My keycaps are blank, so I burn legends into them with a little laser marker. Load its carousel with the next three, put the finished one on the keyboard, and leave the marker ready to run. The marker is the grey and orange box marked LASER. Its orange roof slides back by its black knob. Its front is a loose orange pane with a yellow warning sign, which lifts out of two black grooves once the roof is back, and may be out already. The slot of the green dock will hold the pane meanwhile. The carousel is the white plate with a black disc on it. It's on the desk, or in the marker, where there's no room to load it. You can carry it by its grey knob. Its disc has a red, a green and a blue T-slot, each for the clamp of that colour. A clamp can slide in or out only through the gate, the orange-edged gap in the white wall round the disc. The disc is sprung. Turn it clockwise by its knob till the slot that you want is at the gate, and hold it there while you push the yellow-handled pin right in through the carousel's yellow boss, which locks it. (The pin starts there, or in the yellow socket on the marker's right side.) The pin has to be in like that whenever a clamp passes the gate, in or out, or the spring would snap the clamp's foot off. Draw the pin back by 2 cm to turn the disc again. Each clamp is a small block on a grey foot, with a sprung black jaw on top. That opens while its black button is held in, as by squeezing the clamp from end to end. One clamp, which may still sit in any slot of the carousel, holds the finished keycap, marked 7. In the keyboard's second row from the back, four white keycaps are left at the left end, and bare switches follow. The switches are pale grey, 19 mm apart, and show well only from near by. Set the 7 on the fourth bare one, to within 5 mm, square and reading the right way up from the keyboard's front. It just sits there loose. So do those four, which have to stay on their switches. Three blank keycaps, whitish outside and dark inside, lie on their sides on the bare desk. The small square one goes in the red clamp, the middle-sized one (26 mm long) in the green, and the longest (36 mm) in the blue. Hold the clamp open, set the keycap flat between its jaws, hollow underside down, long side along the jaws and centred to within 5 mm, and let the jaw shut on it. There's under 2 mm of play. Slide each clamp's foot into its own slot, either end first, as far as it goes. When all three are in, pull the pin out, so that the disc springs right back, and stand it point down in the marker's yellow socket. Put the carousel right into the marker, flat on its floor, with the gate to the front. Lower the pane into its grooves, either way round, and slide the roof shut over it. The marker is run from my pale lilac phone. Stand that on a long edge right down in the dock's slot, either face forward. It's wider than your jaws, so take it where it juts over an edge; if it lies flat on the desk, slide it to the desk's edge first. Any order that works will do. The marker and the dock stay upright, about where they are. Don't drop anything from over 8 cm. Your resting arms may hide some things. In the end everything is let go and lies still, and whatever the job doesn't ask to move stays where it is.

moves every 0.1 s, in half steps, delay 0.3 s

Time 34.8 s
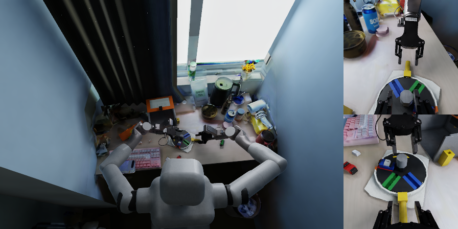C560 R537823385418556512514499599048e626746317 L513814390589546505507498400036e410769318

R428506437502520529500e497548476 L499496461487438513500
R446506456501514521500e494544483 L502500466488444515500
R460504466501510516500 L507504465488448515500e587594455
R479502482500506507500 L508508467487452513500e612596453
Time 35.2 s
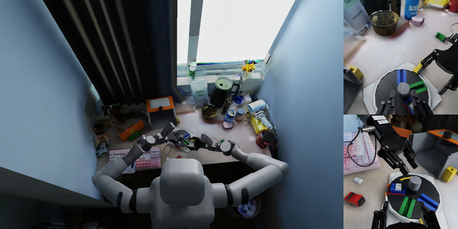C560 R523820375412536531533497594057e629749310 L509813386570557543556494417031e403775303

R491502489 L509512466484454512500
L507512474486460511500
L510510478488466507500
L506510487493482504500e549514491
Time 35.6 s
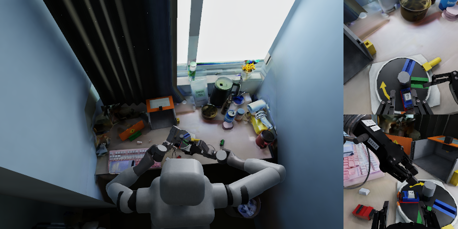C560 R516821370411528537539500592057e628755308 L507815381541569560584498445031e419790295

L507506493e503498508
L497500502
hold
hold
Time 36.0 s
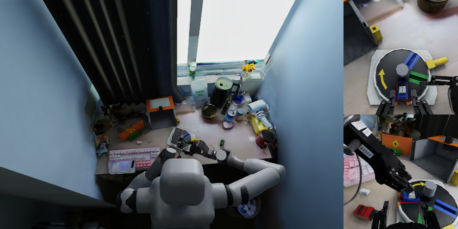C560 R516821370411528537539500592057e628755308 L508817377526575561592499462031e437799289

hold
L503516505
L506530510
L504534510
L501528509e478488521
L501524506e478488521
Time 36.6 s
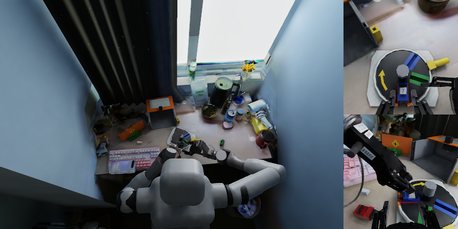C560 R516821370412528537539500592057e628755308 L509819378526574562593499462031e435798291

L500520507
L501512502500500500478
L498504501500500500478
L500500500500500500486
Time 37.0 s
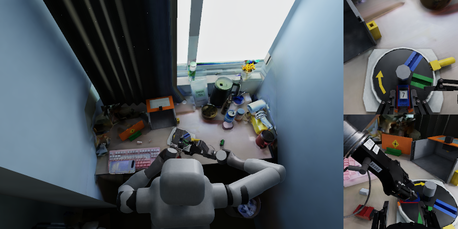C560 R516821370412528537539500592057e628755308 L509824379525575562593500462031e432796293

L500500500500500500495
L500500500500500500495
L500500500500500500494
L497500492
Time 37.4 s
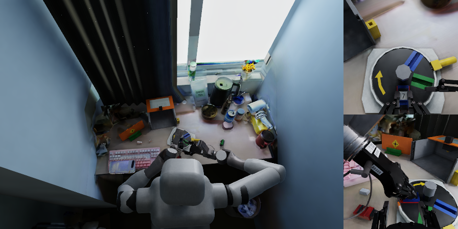C560 R516821370412528537539500592057e628755308 L509825380525575562593500462015e431796294

L494500483500500500504
L491500478
L491500478e480496494
L496500486e485494502
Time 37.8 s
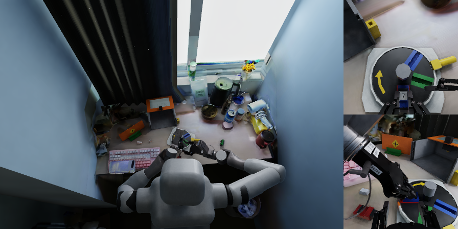C560 R516821370412528537539500592057e628755308 L509825378525575562593500462015e431796293

L499500494
hold
hold
hold
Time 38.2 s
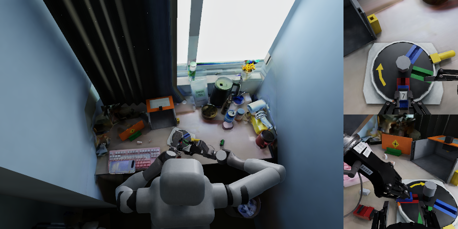C560 R516821370412528537539500592057e627755309 L508825375525575562593500462015e428796292

R485510507501500502500
R472522515502500503500
R465522515 L500500500500500500490
R466520514 L500500500500500500504
R470514512
R471512511
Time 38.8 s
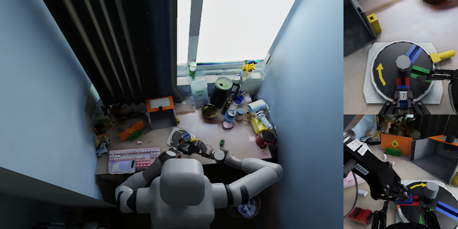C560 R513824372411527538539500592057e625758311 L508825375525575562593500462015e428796292

R484506508501498502476
R495502503501498502476
R501500502500500500484
R500500500500500500493
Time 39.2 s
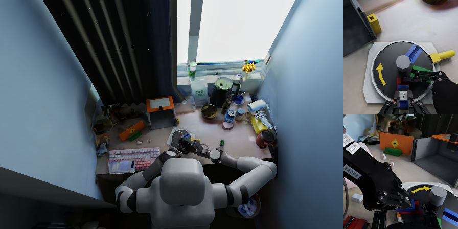C560 R507826374411526537539500592050e621762314 L508825375525575562593500462015e428796292

R499500498500500500493
R500500500500500500493
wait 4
L500488500
L500476500
L482464502500494500500
L461460501499490498500
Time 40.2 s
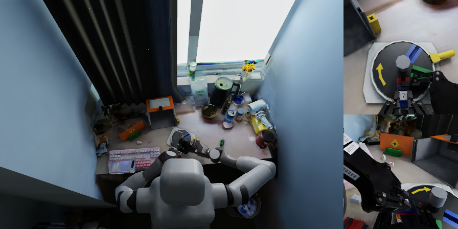C560 R507826374411526537539500592041e620762314 L508825375525575561593500462015e428796292

L423476498500482496500e465496470
L392490497500474496500e444488455
L375500493498470497500
L377498492498472497500
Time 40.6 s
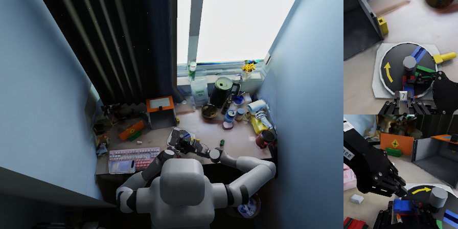C560 R507826374411526537539500592041e620762314 L502819375523575562594499467015e428796290

L377500492496472498500
L378500494496470498500
L379500488496472498500
L381500483494476499500
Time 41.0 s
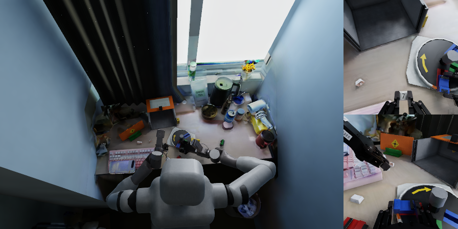C560 R507826374411526537539500592041e620762314 L479819374512576564599496486015e417793280

L382500473491482501500e456464445
L384500466488488503500e451456448
L388500452482494504500
L389500447480498505500
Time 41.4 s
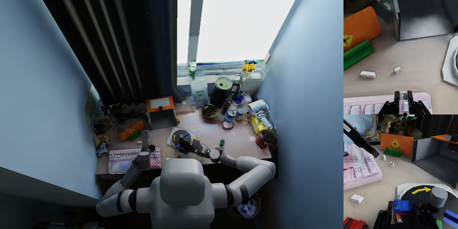C560 R507826374411526537539500592041e620762314 L456819370503578562600494503015e407787270

L399498448481500507500
L407500449481500507500e429388469
L435498463487500506500e440398483
L446498475491502508500
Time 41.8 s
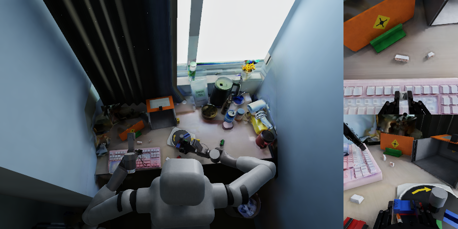C560 R507826374411526537539500592041e620762314 L435820361500586551600496507015e396775261

L476502484494502501500
L490502495
hold
hold
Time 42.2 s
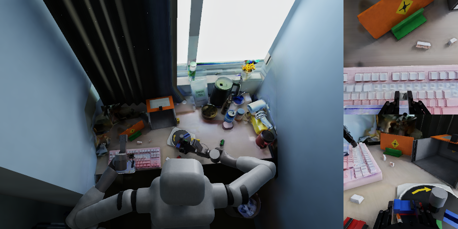C560 R507826374411526537539500592041e620762314 L423819354498590543600500506015e387760257

hold
L498510508515500502500
L498520515532500502500
L507528503529500498500
L504528495521500499500
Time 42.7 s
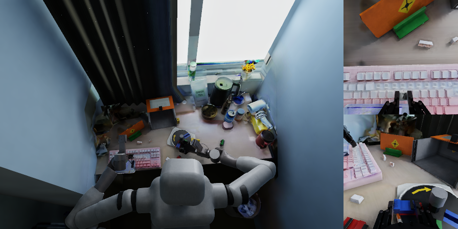C560 R507826374411526537539500592041e620762314 L422819355497589546600501506015e387760255

L505526492516500499500
L504526491516500499500
L501520490509498499514
L501514490500498500511
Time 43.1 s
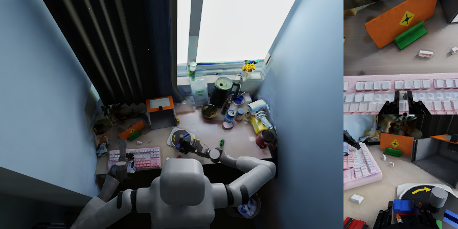C560 R507826374411526537539500592041e620762314 L422823358496578563600500506015e392761244

L499502498498500501507
hold
hold
hold
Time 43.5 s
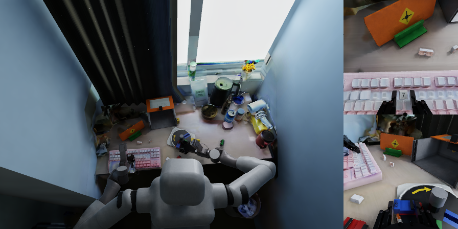C560 R507826374411526537539500592041e620762314 L423826356496574567600500506025e393760241

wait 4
L501478502487500499500
L502456503473500498500
L511456540482496497527
L519466580494490499527
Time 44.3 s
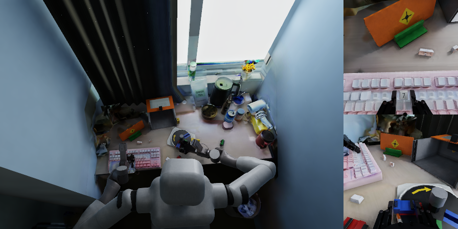C560 R507826374411526537539500592041e620762314 L422826356496576565600500506025e393761243

L535486601498486497518
L544488619499486494500
L547498605490496495500e531544648
L544504590479504497500e516504646
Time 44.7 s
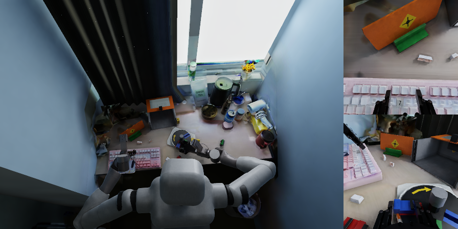C560 R507826374411526537539500592041e620762314 L424821363494584554599499513049e393769258

L529516550463524502500
L524524520450540503500
L501520506458534508500e475402603
L491512508470524509500
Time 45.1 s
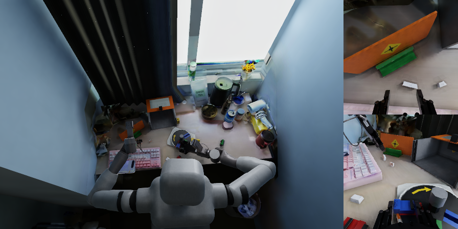C560 R507826374411526537539500592041e620762314 L434822380498591542599496512051e397776285

L496506505484514505500
L496502505497504502500
hold
hold
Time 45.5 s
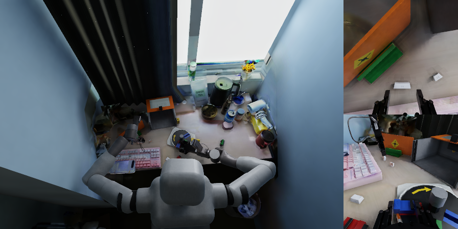C560 R507826374411526537539500592041e620762314 L437826381503599516600499491051e394762304

hold
hold
L499520498490502504500
L501536497480504503500
